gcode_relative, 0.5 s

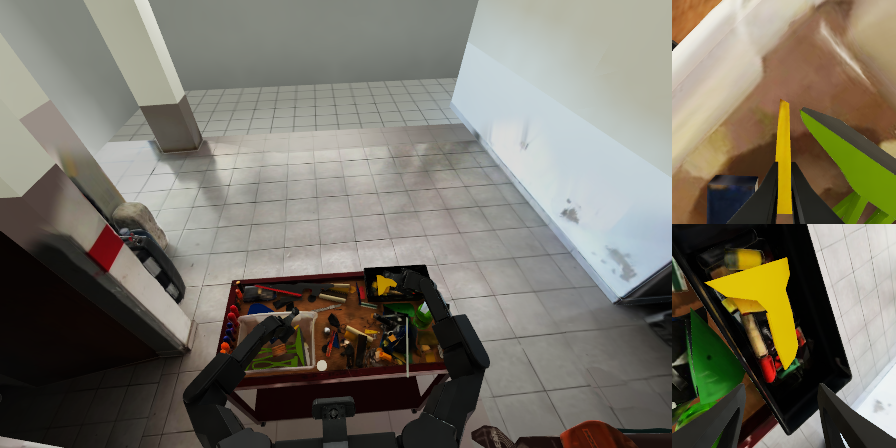R 620 -320 186, 53 -1 -85, 77 -40 49, 52. L 500 191 24, 23 -25 -94, -73 -69 1, 9. Camera -45 -11 1264, 70 -3 -72, -6 -100 -2

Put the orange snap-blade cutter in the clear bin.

T1 G91 G1 X0.0 Y0.0 Z0.0 A0.0 B0.0 C0.0 S52.7
T2 G91 G1 X-9.7 Y-28.2 Z52.9 A0.6 B1.3 C5.2 S22.4
